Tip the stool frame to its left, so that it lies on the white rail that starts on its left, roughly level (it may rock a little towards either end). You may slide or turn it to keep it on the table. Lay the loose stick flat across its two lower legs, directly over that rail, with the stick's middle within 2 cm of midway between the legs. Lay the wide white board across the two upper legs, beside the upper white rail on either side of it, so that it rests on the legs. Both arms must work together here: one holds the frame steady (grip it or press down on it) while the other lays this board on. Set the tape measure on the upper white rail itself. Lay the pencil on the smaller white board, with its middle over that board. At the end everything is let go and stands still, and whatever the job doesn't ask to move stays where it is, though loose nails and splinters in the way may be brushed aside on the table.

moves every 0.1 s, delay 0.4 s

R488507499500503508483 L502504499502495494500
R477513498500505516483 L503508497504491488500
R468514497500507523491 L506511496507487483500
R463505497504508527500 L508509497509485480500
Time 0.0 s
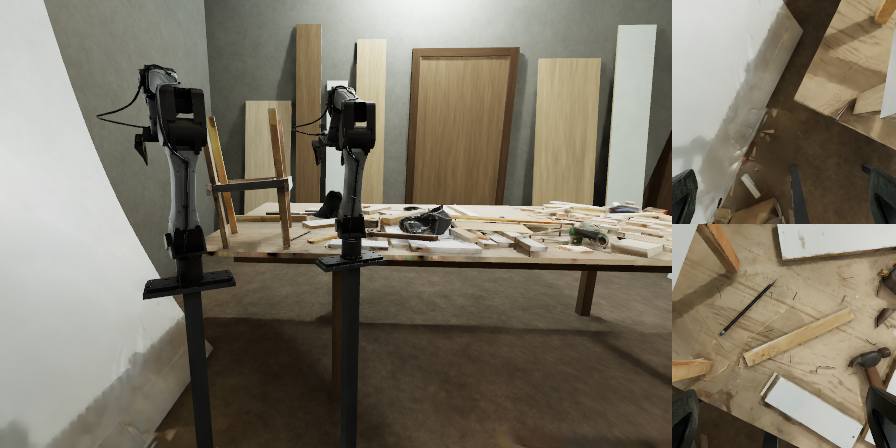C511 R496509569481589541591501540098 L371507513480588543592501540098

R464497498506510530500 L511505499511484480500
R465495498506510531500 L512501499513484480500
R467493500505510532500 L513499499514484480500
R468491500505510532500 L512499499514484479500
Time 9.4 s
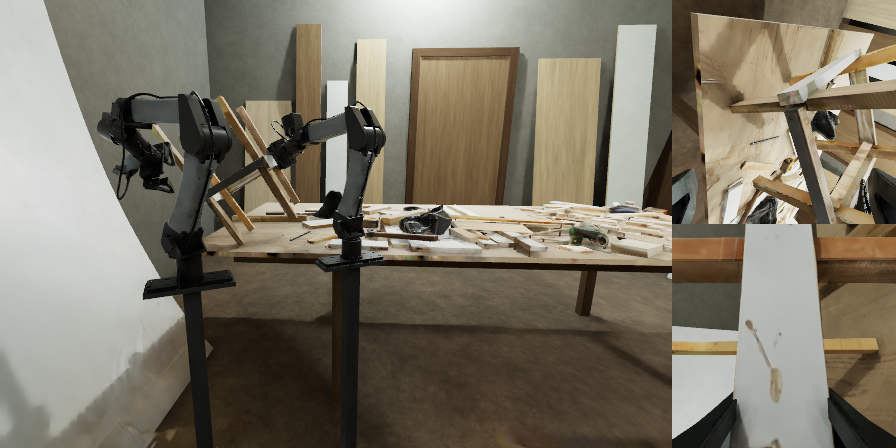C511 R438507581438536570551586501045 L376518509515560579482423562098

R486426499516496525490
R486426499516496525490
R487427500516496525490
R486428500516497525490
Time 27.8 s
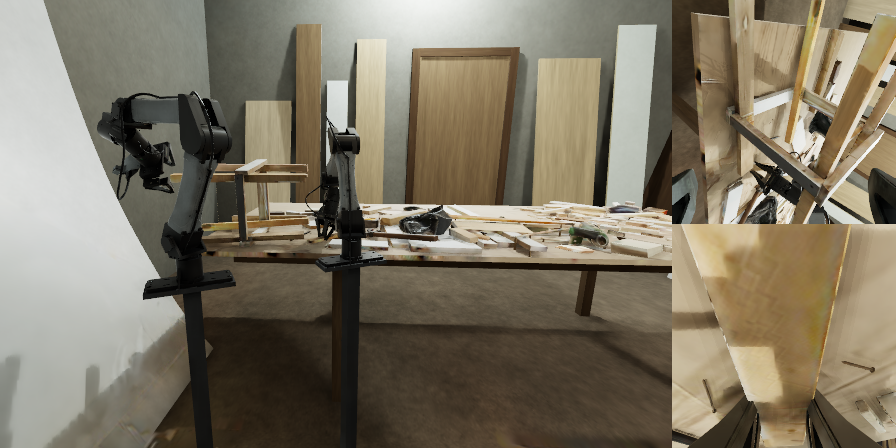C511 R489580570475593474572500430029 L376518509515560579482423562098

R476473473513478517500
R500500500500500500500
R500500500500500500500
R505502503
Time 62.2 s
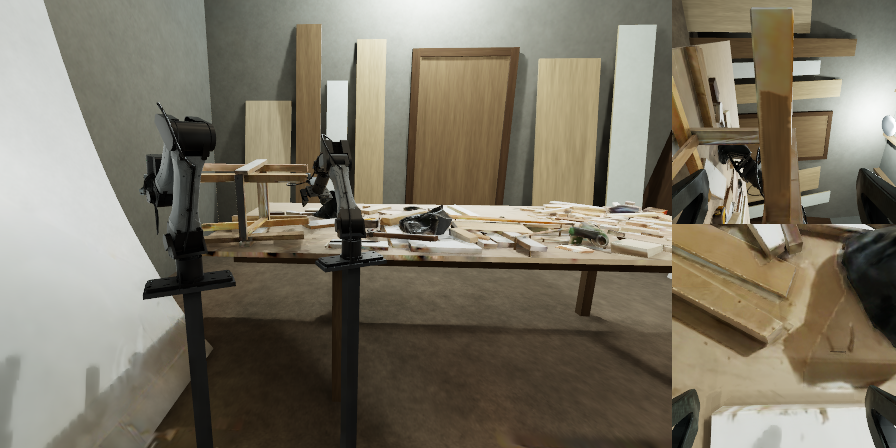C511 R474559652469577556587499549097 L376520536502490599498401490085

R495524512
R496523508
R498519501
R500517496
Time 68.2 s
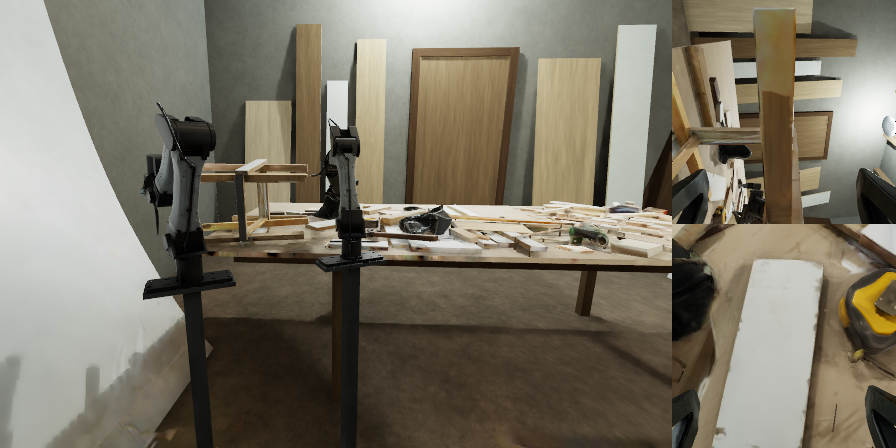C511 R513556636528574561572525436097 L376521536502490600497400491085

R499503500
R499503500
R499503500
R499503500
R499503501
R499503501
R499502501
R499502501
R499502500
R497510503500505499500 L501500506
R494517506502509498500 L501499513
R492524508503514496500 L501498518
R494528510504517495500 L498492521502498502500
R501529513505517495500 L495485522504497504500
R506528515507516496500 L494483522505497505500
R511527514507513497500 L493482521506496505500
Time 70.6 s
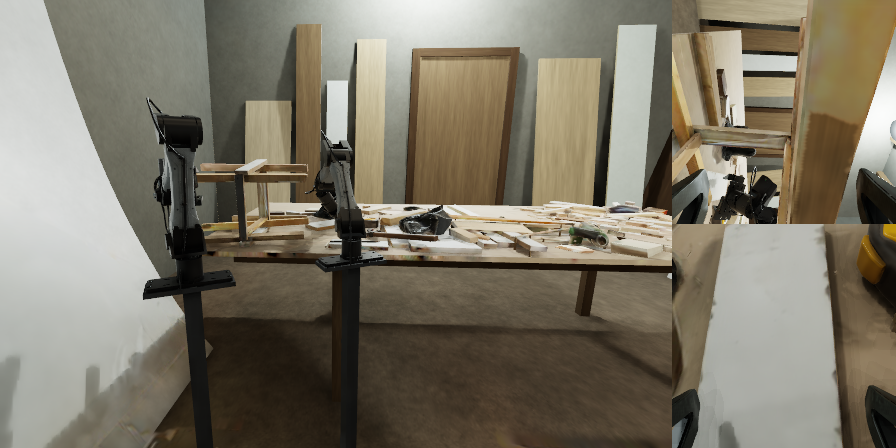C511 R508576641542570558562525425097 L379525551506496600492400496085

R498505507498503497500 L495481503507498506500
R500507503496503497500 L496483502506498505500
R499506505497503497500 L497490501504499503500
R499505504498502498500 L498495500
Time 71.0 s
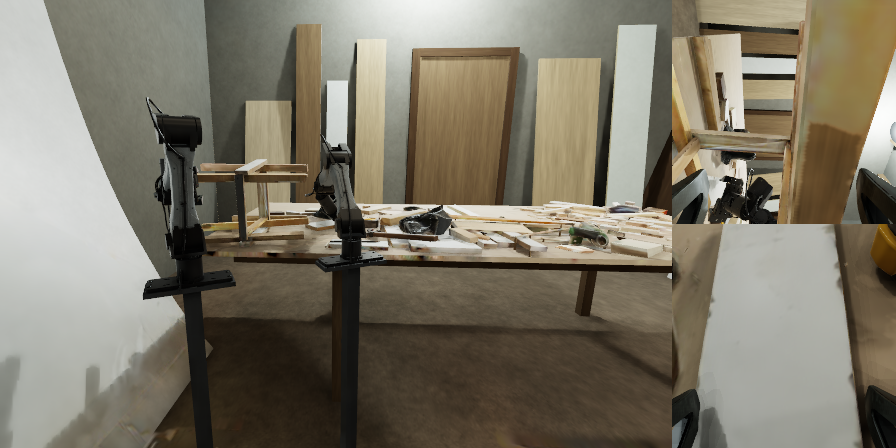C511 R507578644542569559561526425097 L378525552504495600493400495085

R498506504495502495500
R497506506492502493500
R496507506489502490500
R498507502486502489500
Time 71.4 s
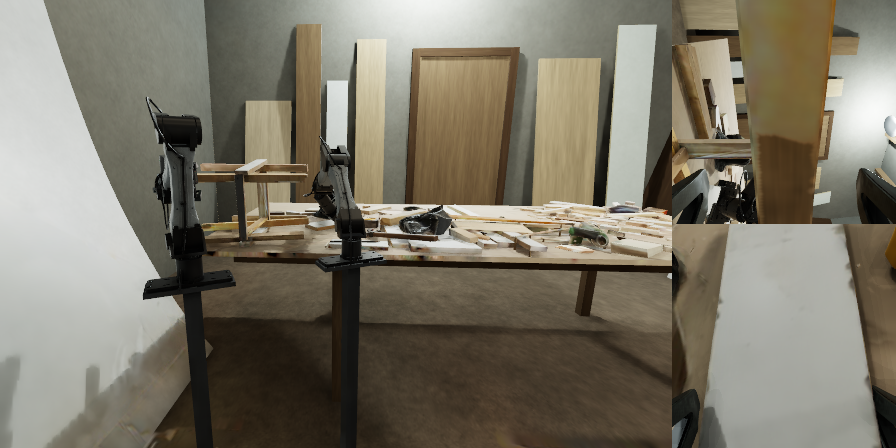C511 R507578645544569557561524424098 L378520552503490599498401490085

R501507495485502488500
R505507491484502487500
R507507489487502489500
R508507489490502491500
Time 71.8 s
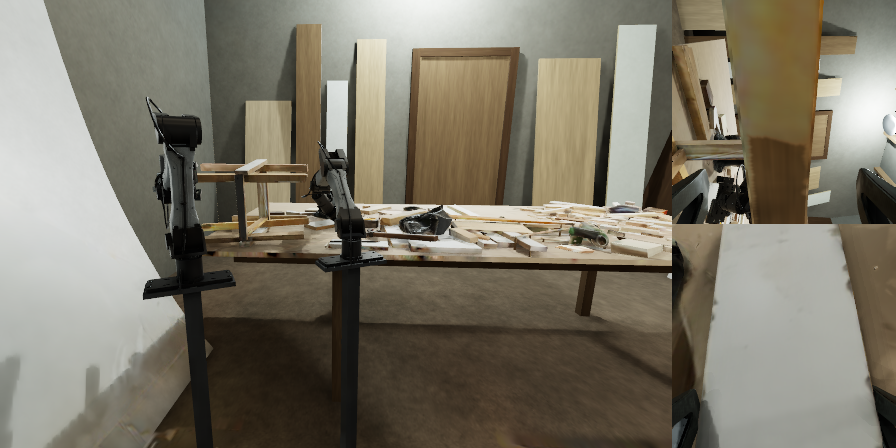C511 R505578648546570555561519423098 L378520552503489599498401489085

R507508488492501493500
R508508490493501494500
R508508491494501495500
R508508492494501495500
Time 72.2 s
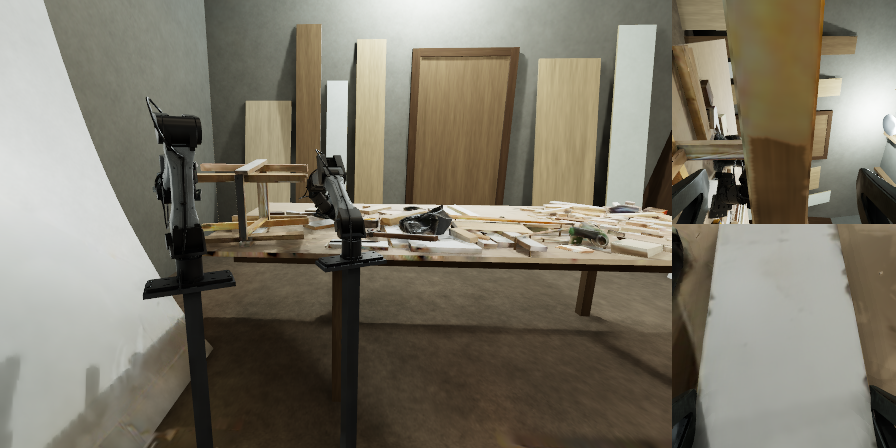C511 R504578650552571548562507422098 L378520552503489599498401489085

R508507492494501495500
R507507492495501495500
R507508492495501496500
R507508493495501498500
R505508494496501499500
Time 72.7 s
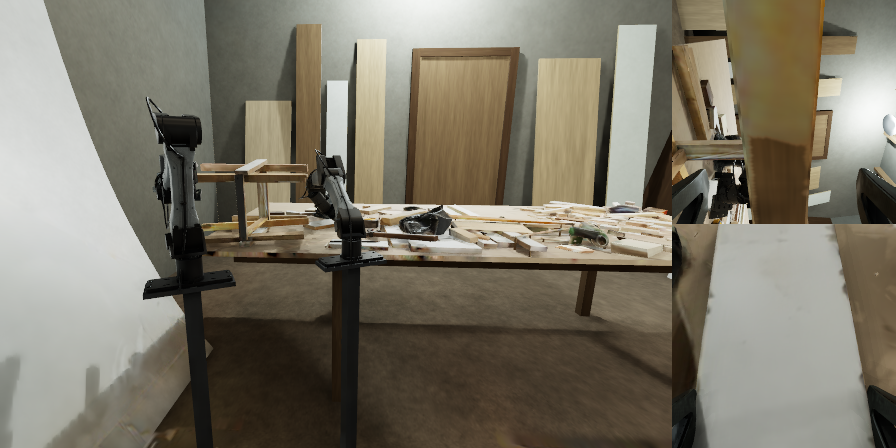C511 R503578650553571547562505422098 L378520552503489599498401489085

R502508495497500500500
R502507496497500500500
R501507496
R501506496
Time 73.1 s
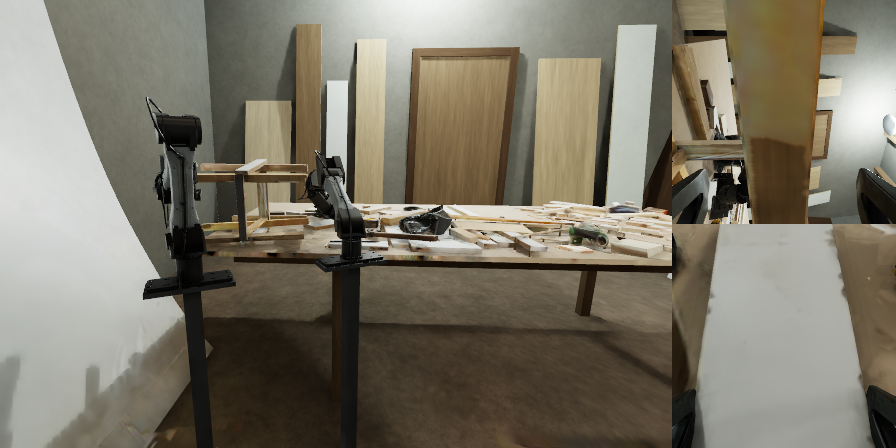C511 R504578649555570546562502422098 L378520552503489599498401489085

R501506497
R501504498
R501503499
R500502500
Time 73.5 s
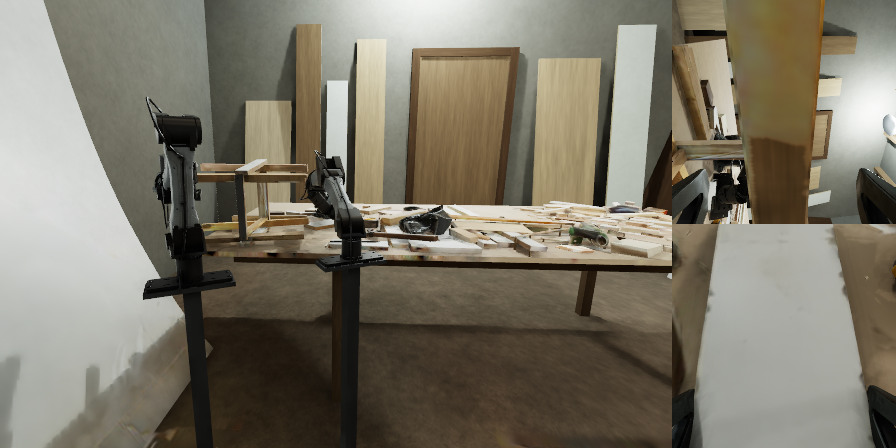C511 R504578648556570545562501422098 L378520552503489599498401489085

hold
R499498503
R499497504
R499497504
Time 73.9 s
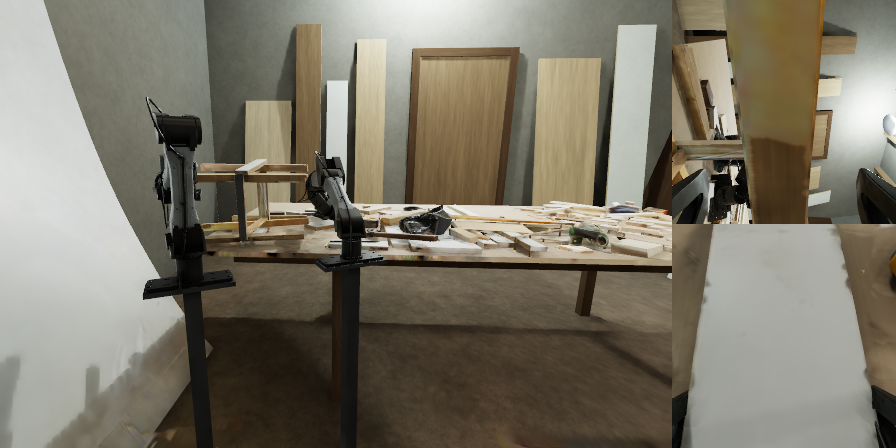C511 R505580647556571543562498422098 L378520552503489599498401489085

R498498505
R498500505
R498502506
R497503507
R497503507
R497503507
R497503506
R497503506
R497503506
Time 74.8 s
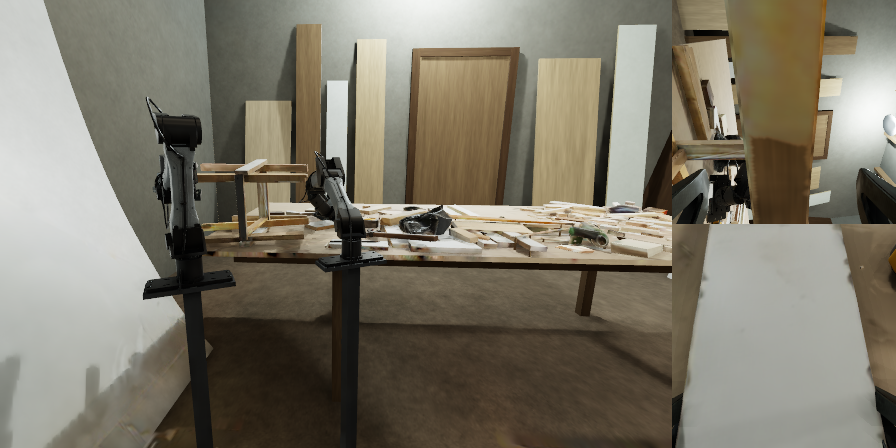C511 R505581647556571542562497422098 L378520552503489599498401489085

R497503506
R497503504
R496503503
R496503503
R497503503
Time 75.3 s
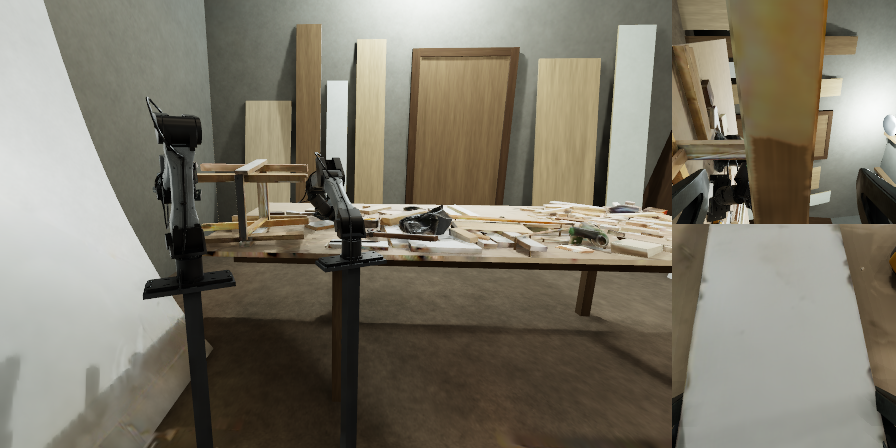C511 R505581647557571542562497421098 L378520552503489599498401489085

R497503503501500501460 L500500500500500500460
R496503502501500502460 L500500500500499500460
R496503502501500502460 L500500500500499500460
R496503502501500502460 L500500500500499500460
R496503502500499502460 L499500500500499500464
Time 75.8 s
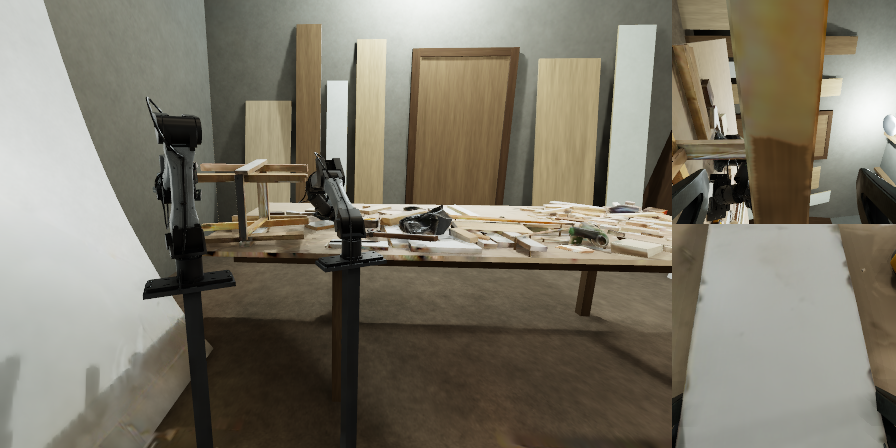C511 R505581647557570542561498421098 L378520552504489599498401489075

R496503502 L499500500500499500473
R496503501 L499500500500499500473
R496503501 L499500500500499500473
R502494503
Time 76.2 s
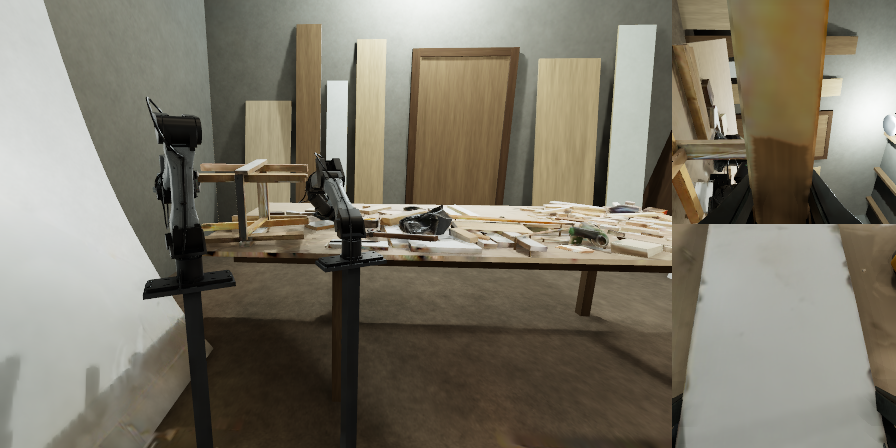C511 R505581648557570542561498421098 L378520552503489599498401489027

R507486506
R515478509
R523469513
R522455510
R517440507
R507438506504499499490
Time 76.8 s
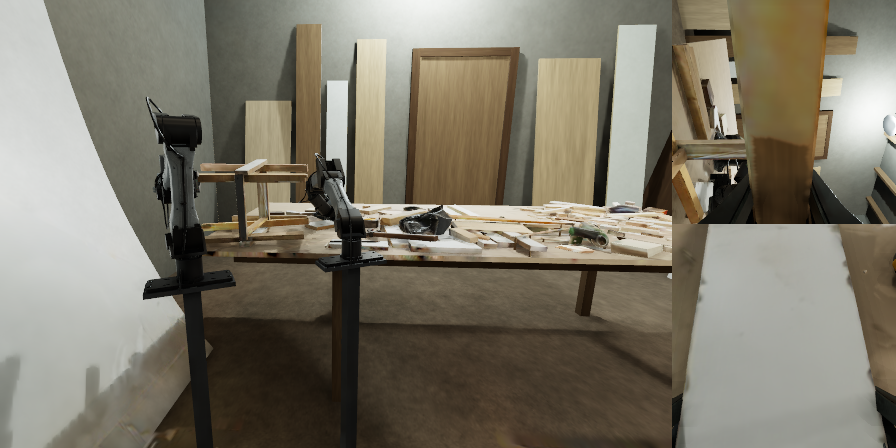C511 R506581648556571542562498421098 L378520552503489599498401489028

R506432500503495497490 L501499499500500501490
R508430494501492495490 L502498499
R513426487498491494490 L504497499500500502490
R510418493504493496490 L504498499
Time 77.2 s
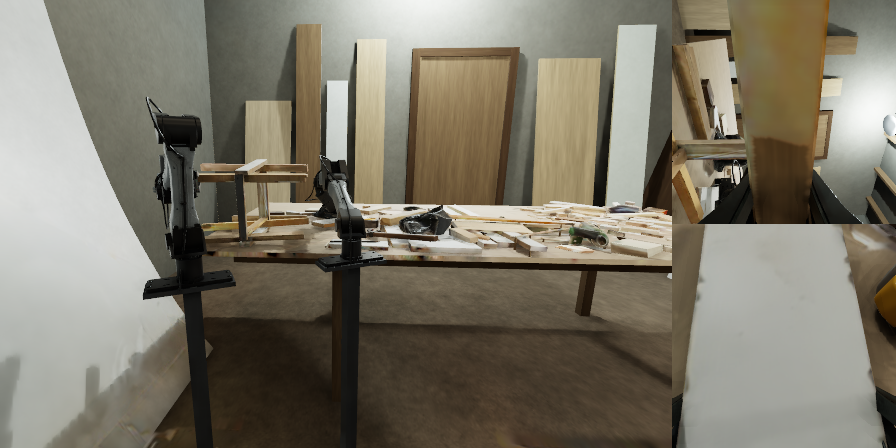C511 R514578649555575537561494421098 L378520552503489599498401489028

R507416499509496498490 L503497499
R503422504513498498490 L503498499
R499429507514498499490 L503497499
R503420500511495498490 L505497499500499503490
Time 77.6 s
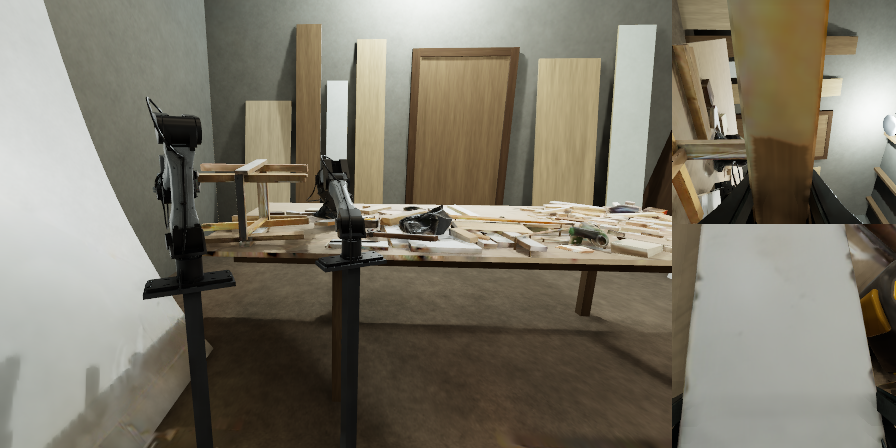C511 R516577645555577531566483427098 L378520552503489599498401489028

R503419500512496498490 L505497499
R502420503514497498490 L504497499
R502429506515499499490 L502499499
R507429498510497498490 L503498499
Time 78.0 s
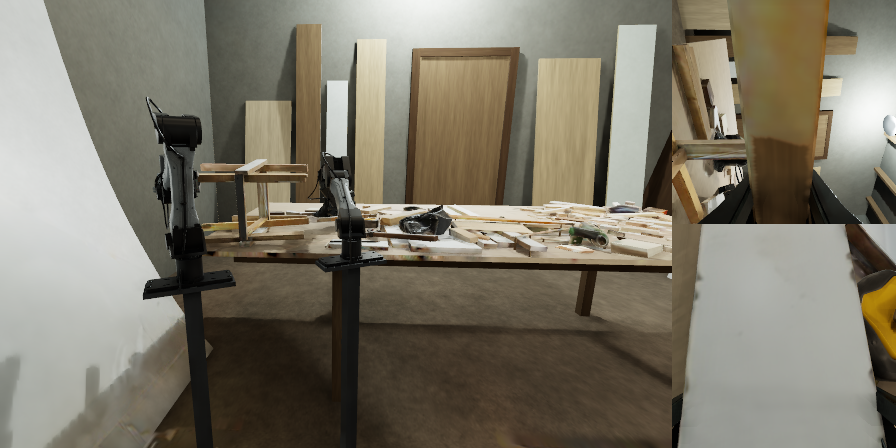C511 R518574643555578529568479430098 L378520552503489599498401490028

R512424490506494497490 L504497499500499502490
R511425491507495497490 L504498499
R509426495510497498490 L503498499
R504433501513498498490 L502499499
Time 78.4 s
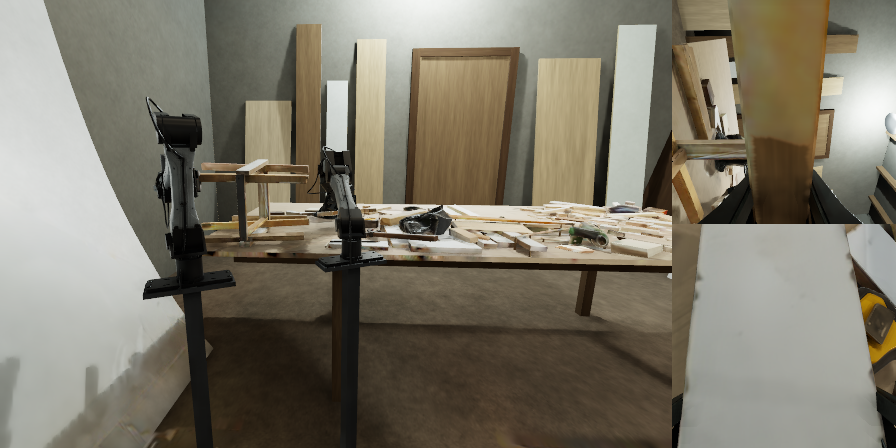C511 R518567642554578531570478432098 L378520552504490599499401490028

R502431493510495498490 L503498499500499502490
R502424484507492497490 L504497499
R502424488509493498490 L504498499
R502426495513496499490 L502499499
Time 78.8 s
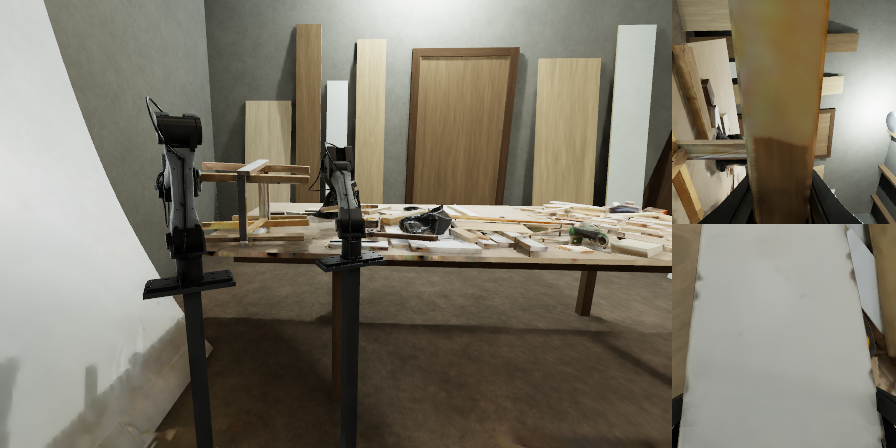C511 R521562639554579529573474437098 L379519552504490599500401490028

R503425492512495499490 L503499499500499501490
R503436491510496499490 L502499499
R500430484509493499490 L504498499500499502490
R497422479510491499490 L505498499
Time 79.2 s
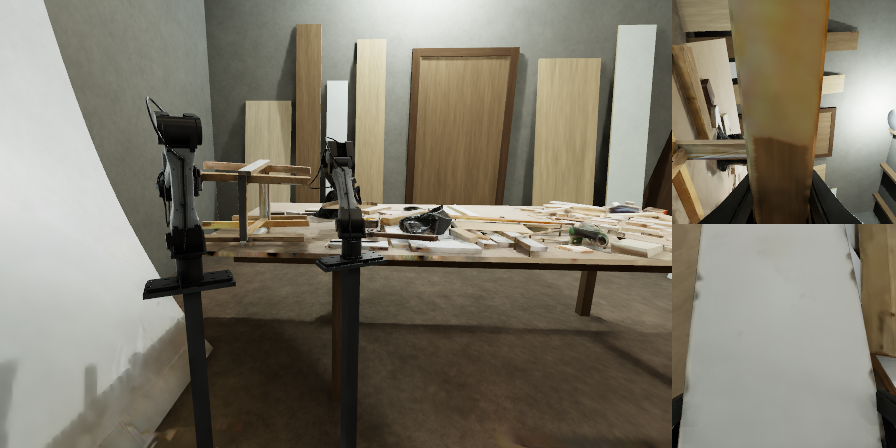C511 R521556635553580529577470443098 L380519552504490599502401490028

R497426482511493499490 L504498499
R495421481512492499490 L504498499500499502490
R496432488513494499490 L503498499
R491434481512492500490 L504498499
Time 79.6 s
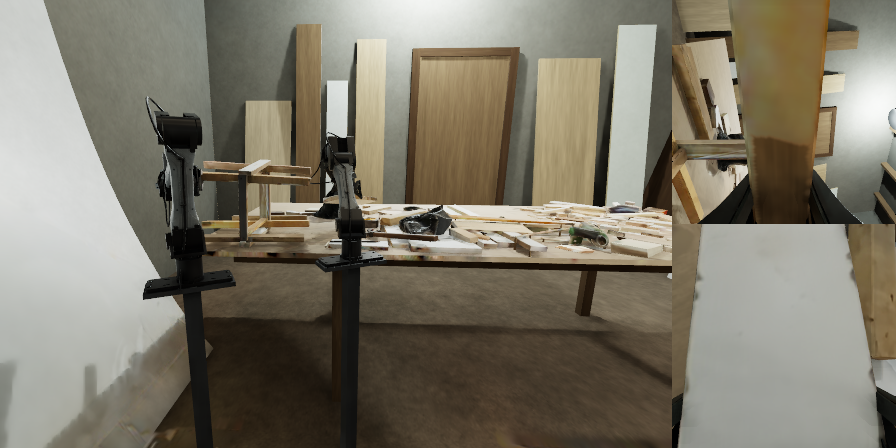C511 R522550632551580530579468448098 L381518552504490599503401490027

R485432477512491500490 L504498499500499502490
R480425473513489501490 L506497499
R482429481515491501490 L505498499
R487439487515494501490 L504498499
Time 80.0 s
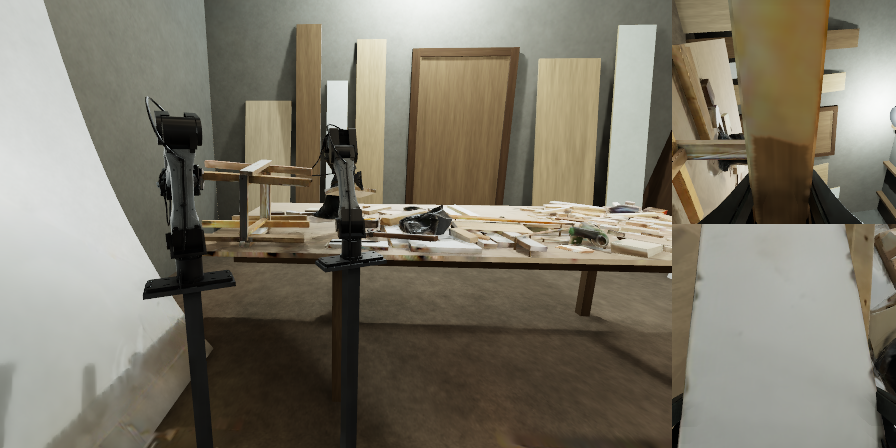C511 R522541627550580533582468453098 L382518552504490599504401490027

R486443484514494501490 L504498499500500502490
R481443478514492502490 L506497499
R473436472516490503490 L507497499500500503490
R477436478517492503490 L506497499500500503490
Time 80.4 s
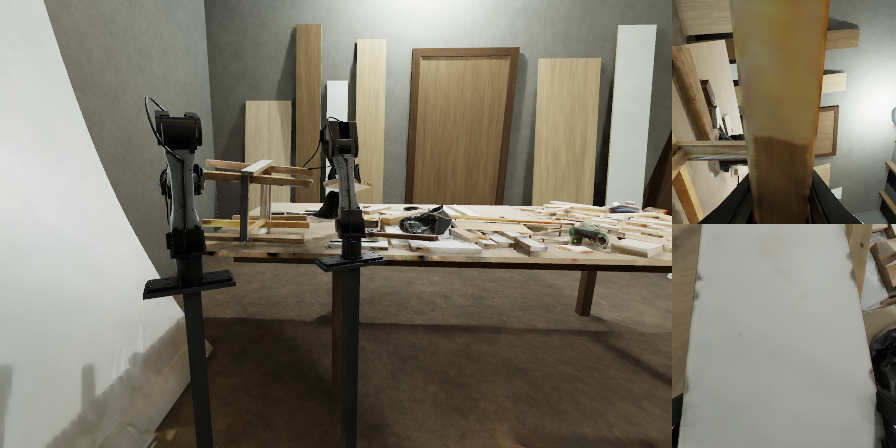C511 R518531621546580538586469461098 L382517553504490599505401490027

R486441486517495503490 L505498499
R485445485517495504490 L505498499
R479447479517493505490 L507497499500501503490
R470441472519491506490 L508496499500501504490
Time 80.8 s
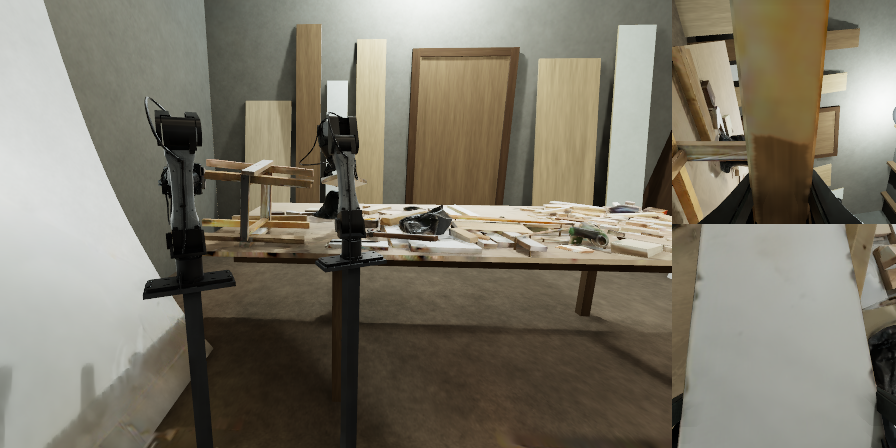C511 R513527615543581541589469467098 L383517553503490599506401490027

R474440477520492506490 L507497499500501503490
R473439478521493507490 L505498499
R473444477521494508490 L503499499
R468447474520493509490 L503499499
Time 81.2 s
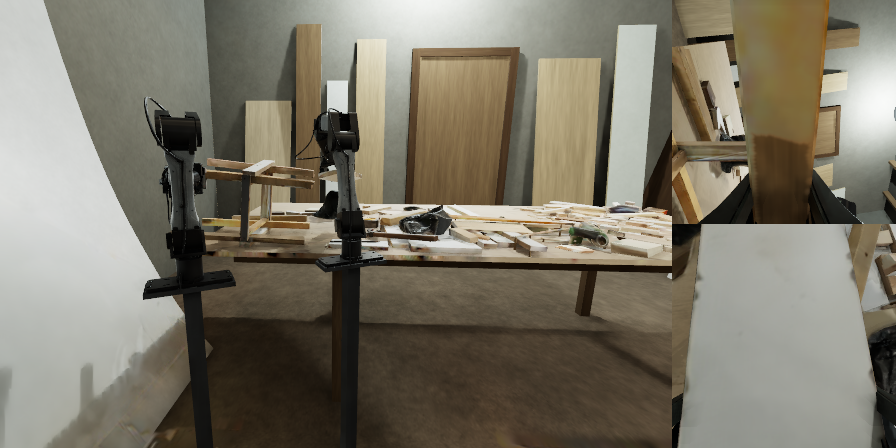C511 R508522611540580545591471471098 L384516553503490599508401490027

R474450479520495509490 L503499499
R474449480521496512490 L503499499
R474451478521497513490 L502500499
R466450475522496515490
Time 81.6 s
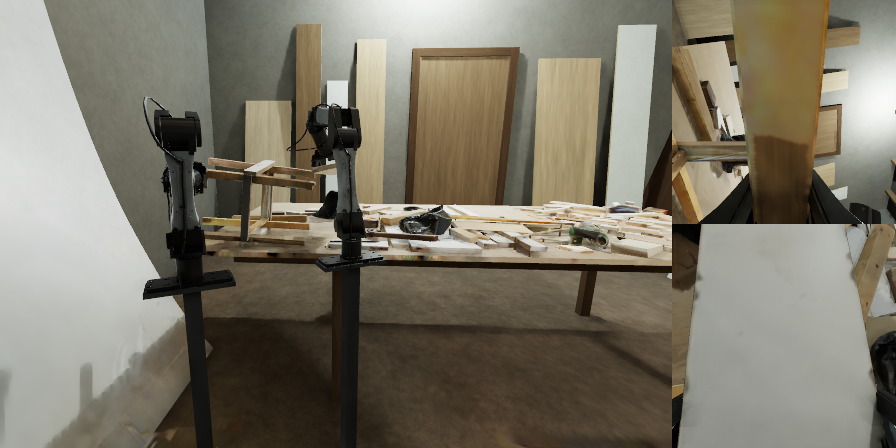C511 R501515605534578553594475477098 L385516553503490599509401490027

R471452481522496514490
R472453482522498515490
R472454482522499517490
R466455480522499518490
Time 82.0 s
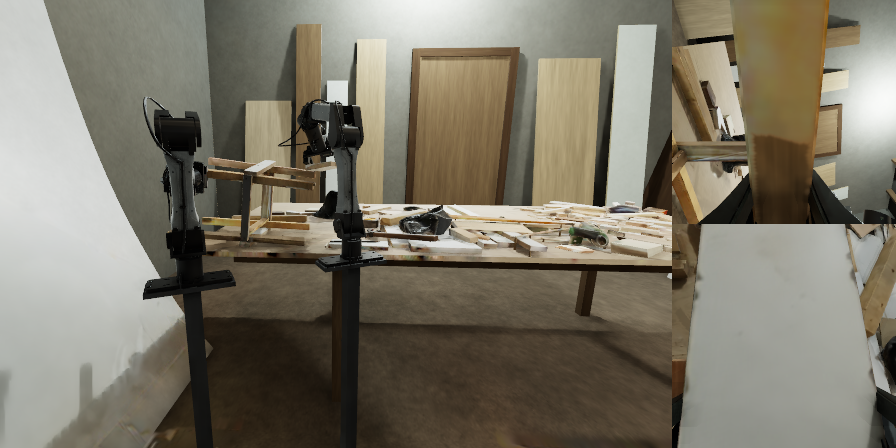C511 R490512597525577559597479485098 L385516553503490599509401490027

R473454485522500517490
R474456487521501517490
R474458487521503517490
R471460485521503517490
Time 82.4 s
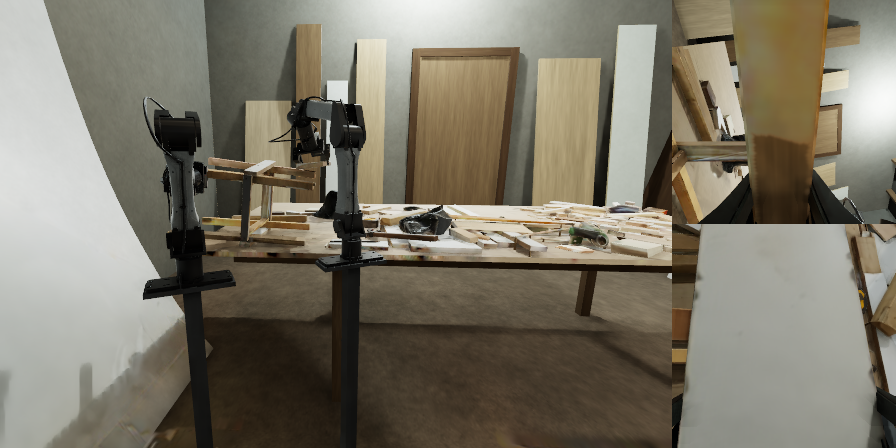C511 R482510591518576562598485490098 L385516553503490599509401490027

R475460487520502517490
R481461491519504517490
R486462494518505516490
R486462494518505515490
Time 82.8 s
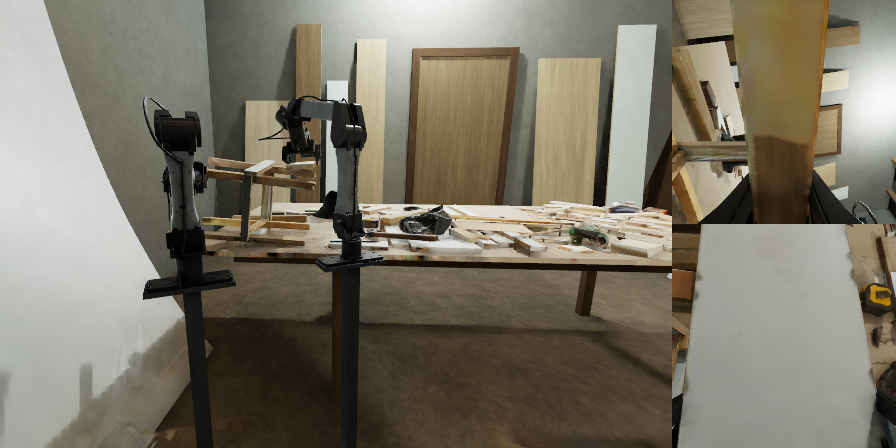C511 R471510585510575566599490495098 L385516553503490599509401490027

R487464495517504515490
R490464498516504514490
R493465500516505514490
R493464500515504513490
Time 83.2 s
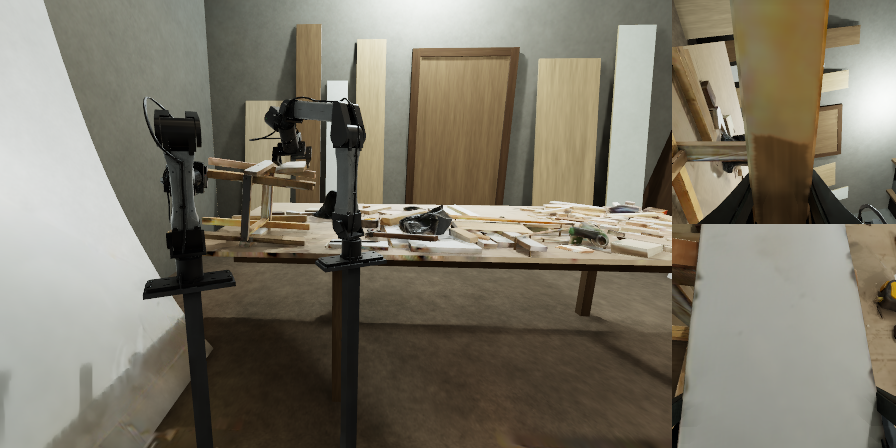C511 R462512580506573568600494498098 L385516553503490599509401490027

R492466500515504513490
R492466500515504513490
R492467501514504512490
R494468502514504512490
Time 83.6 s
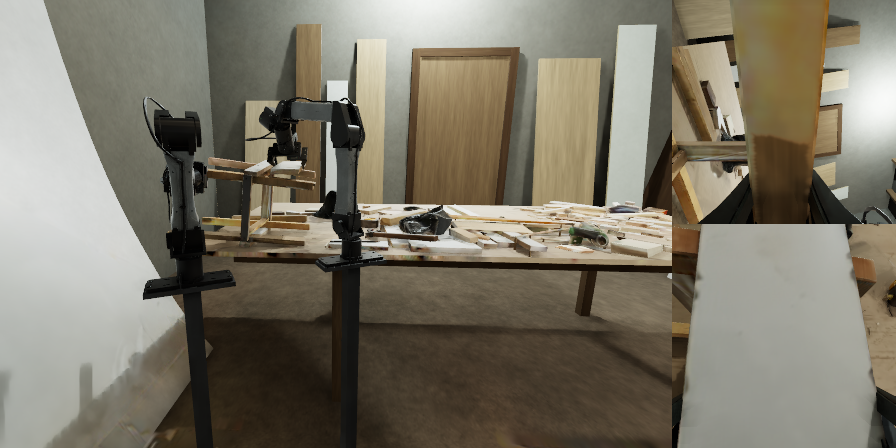C511 R458512577503572570600497498098 L385516553503490599509401490027

R496467504514504512490
R498468505513504511490
R499467505513504511490
R499467505513504511490
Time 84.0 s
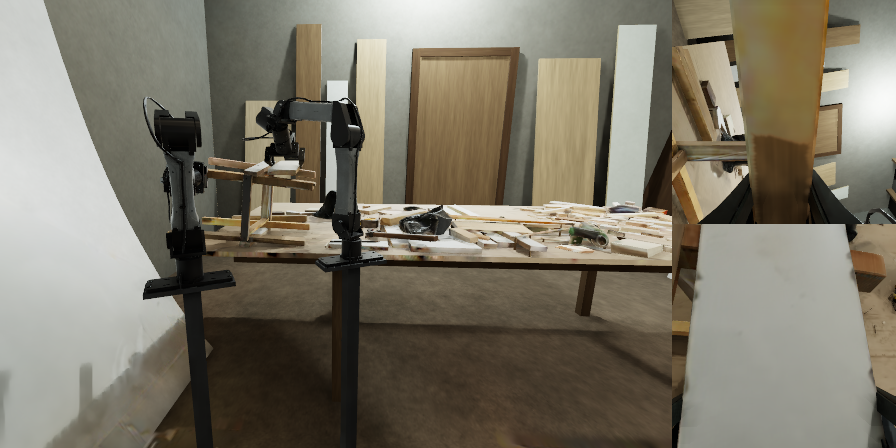C511 R456512575502571571600498499098 L385516553503490599509401490027

R499467505513504511490
R499469505512504511490
R500472503510503510490
R501477502508502508490
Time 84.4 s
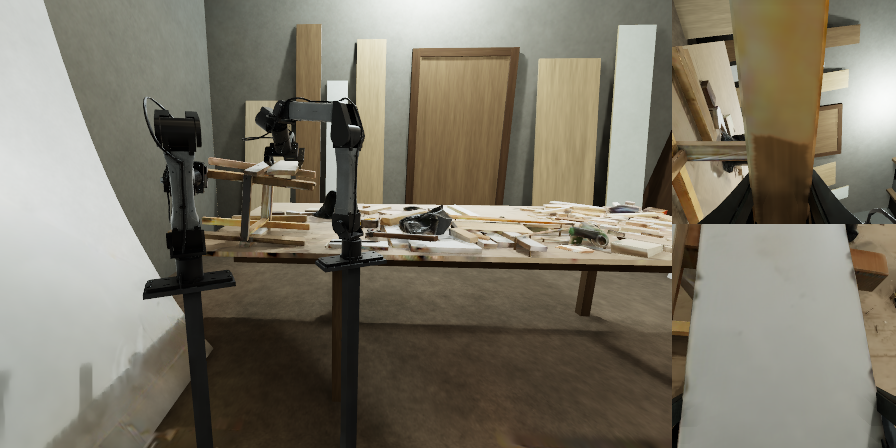C511 R455512575502570571600499498098 L385516553504490599510401490027

R500484501505501505490
R498493501502500502490
R497500501
R496501501
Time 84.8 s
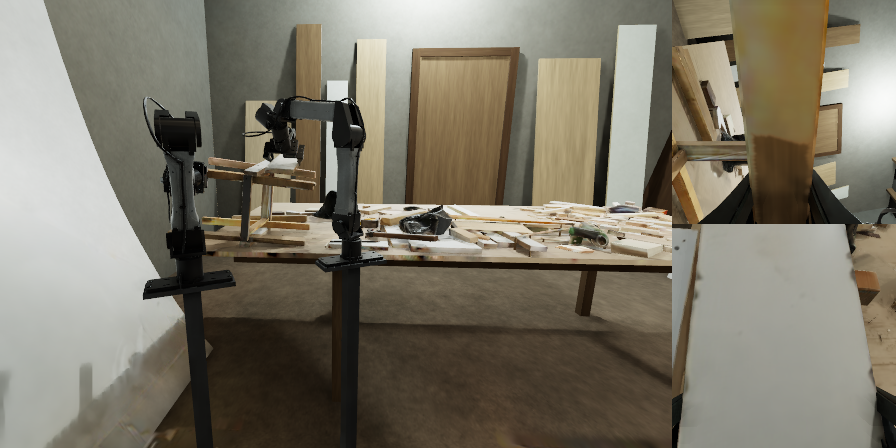C511 R455508576500566576600504496098 L385516553504490599510401490027

R497501501
R497501501
R497502501
R497503501
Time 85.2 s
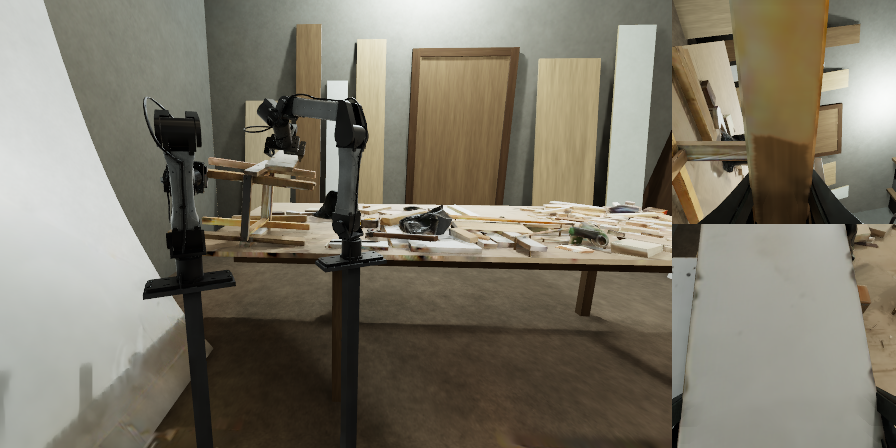C511 R455504577499562579599509495098 L385516553504490599510401490027

R497504500
R498504500
R498504500
R498504500
R498504500
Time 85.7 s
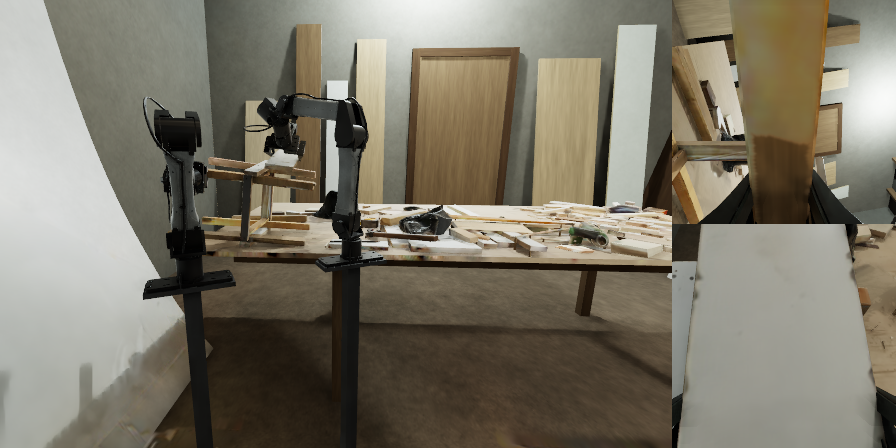C511 R455503577498561579599509495098 L385516553504490599510401490027

R498503500
R499502500
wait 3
R498509502495499501490
R497516505492499501490
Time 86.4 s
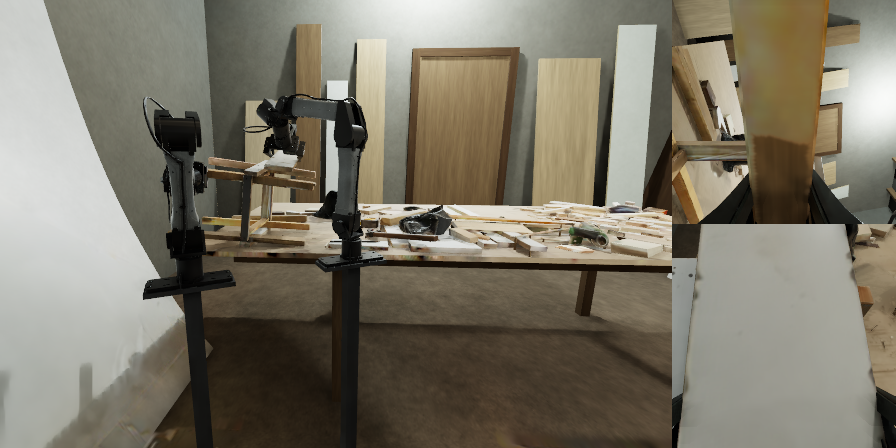C511 R455504577499562579599509495098 L385516553504490599510401490027

R497520507490499501490
R500519506491499500490
R502516503493500500490
R502513500495499500490
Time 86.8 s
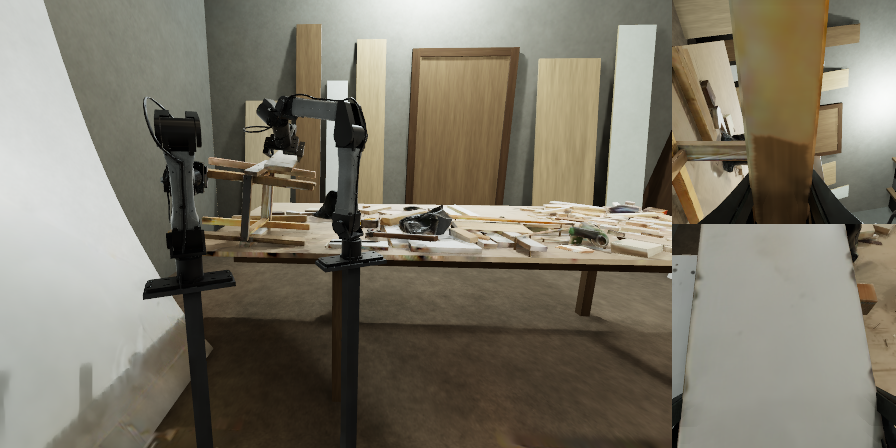C511 R454505577497563578599510496098 L385516553504490599510401490027

R502513500496500500490
R503515501496500499490
R504517501497501499490
R504519501497501498490
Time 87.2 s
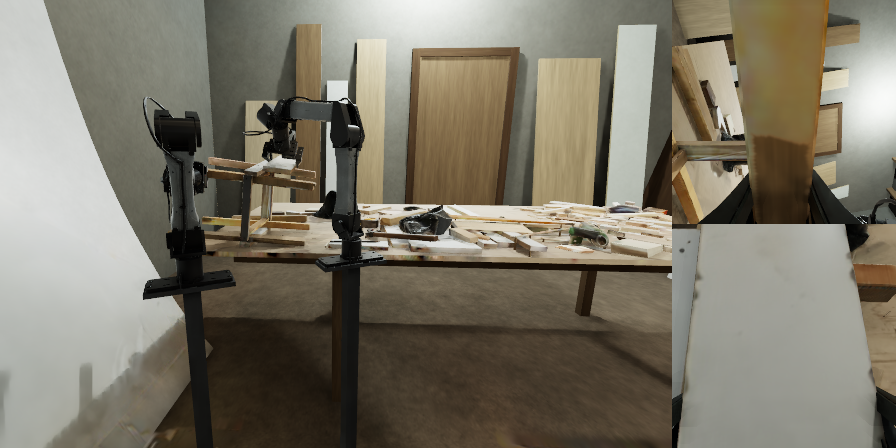C511 R452509579496568573599510496098 L385516553504490599510401490027

R504519501
R504514501
R504511502
R504509501
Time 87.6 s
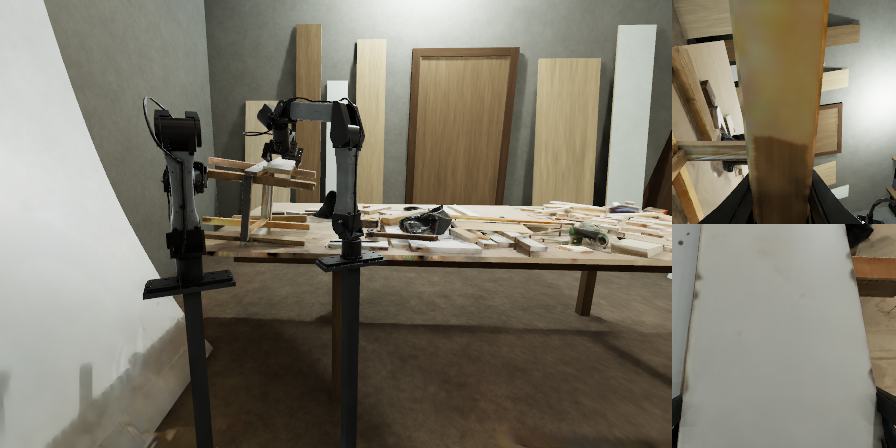C511 R452511578495570571599511497098 L385516553504490599510401490027

R505508501
R505508501
R505508501
R505507500
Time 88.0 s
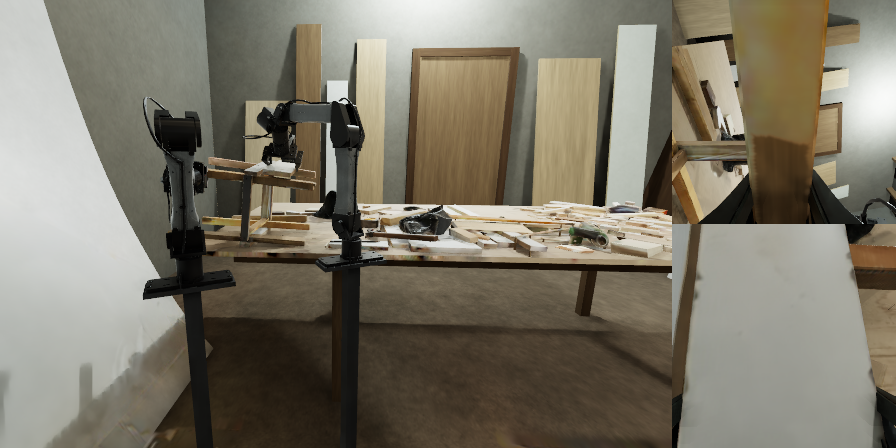C511 R452513578495570571599510497098 L385516553504490599510401490027

R504505499
R505505498
R505504497
R505503497
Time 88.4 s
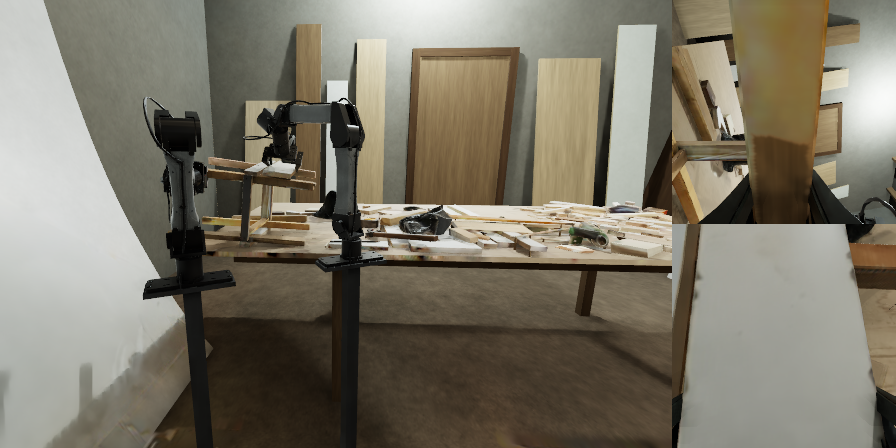C511 R452514579495570571599510496098 L385516553504490599510401490027

R505502497
R504502497
R504502497
R504502497
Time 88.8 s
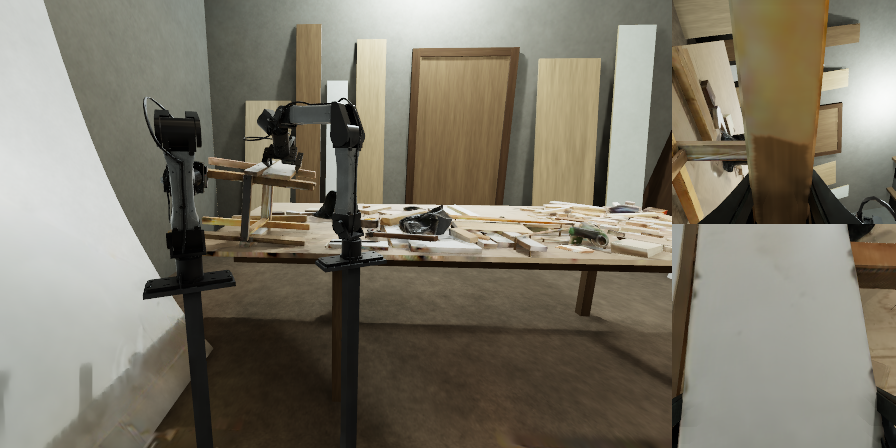C511 R452515579495570571599511496098 L385516552504490599510401490027

R504502497
R504502497
R503502497
R502502497
R501502498
R501502498
R500501499
R500501499
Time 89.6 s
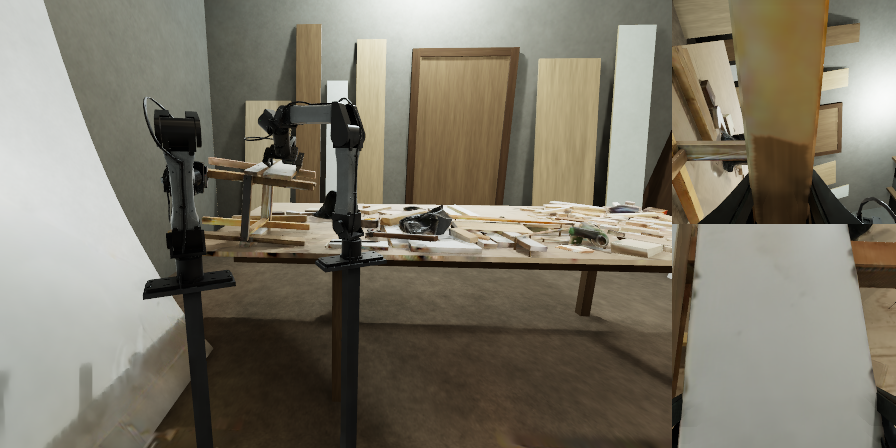C511 R453515579496570571599511496098 L385515552504490599510401490027

R500501499500499500514
hold
hold
R498499501
R498499501
